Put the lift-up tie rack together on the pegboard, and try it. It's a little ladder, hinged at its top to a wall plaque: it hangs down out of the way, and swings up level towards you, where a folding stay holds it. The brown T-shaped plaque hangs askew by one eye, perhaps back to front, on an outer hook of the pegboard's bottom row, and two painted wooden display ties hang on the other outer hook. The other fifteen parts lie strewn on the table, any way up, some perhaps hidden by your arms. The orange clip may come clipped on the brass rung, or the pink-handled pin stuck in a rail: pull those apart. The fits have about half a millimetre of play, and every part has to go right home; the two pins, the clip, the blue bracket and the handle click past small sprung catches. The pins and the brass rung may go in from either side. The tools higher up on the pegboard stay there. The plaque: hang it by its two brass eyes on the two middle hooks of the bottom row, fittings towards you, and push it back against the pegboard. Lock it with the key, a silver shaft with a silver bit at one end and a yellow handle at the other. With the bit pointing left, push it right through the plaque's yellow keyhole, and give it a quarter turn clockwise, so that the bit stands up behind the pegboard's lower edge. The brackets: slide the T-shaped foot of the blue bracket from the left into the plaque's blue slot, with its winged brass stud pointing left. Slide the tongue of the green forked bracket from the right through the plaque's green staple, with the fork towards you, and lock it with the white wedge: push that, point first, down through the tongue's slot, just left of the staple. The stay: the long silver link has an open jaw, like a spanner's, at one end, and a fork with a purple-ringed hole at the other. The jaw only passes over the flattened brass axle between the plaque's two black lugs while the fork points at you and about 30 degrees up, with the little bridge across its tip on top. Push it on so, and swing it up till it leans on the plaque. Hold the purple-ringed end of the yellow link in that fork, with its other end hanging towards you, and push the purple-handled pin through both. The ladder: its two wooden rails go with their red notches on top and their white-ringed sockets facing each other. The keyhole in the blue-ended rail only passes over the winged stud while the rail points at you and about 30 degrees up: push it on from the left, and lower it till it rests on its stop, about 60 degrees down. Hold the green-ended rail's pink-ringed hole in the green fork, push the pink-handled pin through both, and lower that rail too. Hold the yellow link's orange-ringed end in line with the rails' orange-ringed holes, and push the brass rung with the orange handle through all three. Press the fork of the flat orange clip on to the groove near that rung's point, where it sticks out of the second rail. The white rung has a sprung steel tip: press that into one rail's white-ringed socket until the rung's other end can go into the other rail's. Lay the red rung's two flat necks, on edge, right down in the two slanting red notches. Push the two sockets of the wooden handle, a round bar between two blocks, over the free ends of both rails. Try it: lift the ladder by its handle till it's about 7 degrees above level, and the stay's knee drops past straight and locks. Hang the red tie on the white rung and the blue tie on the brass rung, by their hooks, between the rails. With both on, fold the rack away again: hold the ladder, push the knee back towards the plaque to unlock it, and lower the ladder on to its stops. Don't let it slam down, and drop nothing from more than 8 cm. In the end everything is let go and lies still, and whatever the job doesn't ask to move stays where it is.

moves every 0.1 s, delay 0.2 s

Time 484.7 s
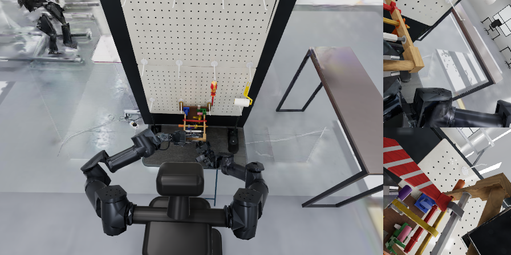C556 R506777425450463578573433515000e575746333 L509756400588543522498549413015e393737336

R501499502 L499500501500500500486
R501499501
R501498501
R501498501
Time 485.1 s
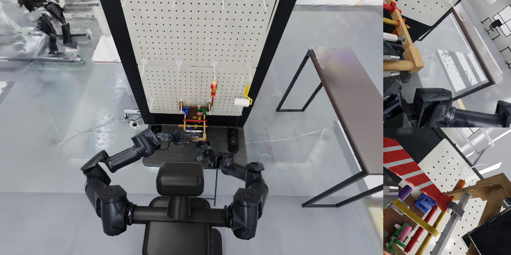C556 R506777425450463579573433514000e575746333 L509756400588543522498549413015e393737336

hold
R501499502
R501499502
hold
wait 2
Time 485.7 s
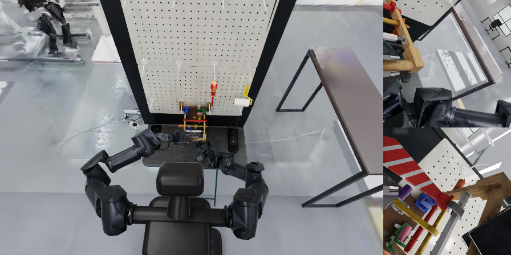C556 R506777425450463578573433514000e575746334 L509756400588543522498549413015e393737336

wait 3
R501498503 L500498501499499500490
R501495507 L500497500
R502494509 L500496500498500500490
R501494509 L501495500
R501496507 L501494501498500500490
R500496505 L502494500
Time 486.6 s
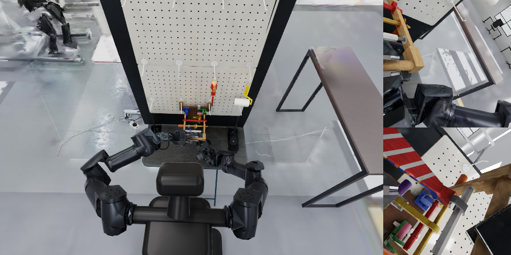C556 R507775428450463579573433514000e574745335 L508755401587544521499546411015e393737336

R500497504 L502495500
R500496505 L502496500
R500496505 L502497500
R500496504 L501497500
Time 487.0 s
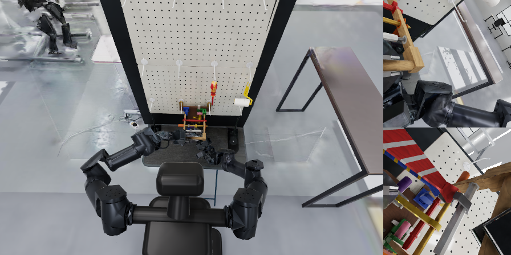C556 R507774430450463579573433515000e574745335 L508754401587544521499545411015e393736337

R500497504 L501497500
R501497504 L501497500
R501497504 L501501500502500500490
R500497504 L502505500504500500490
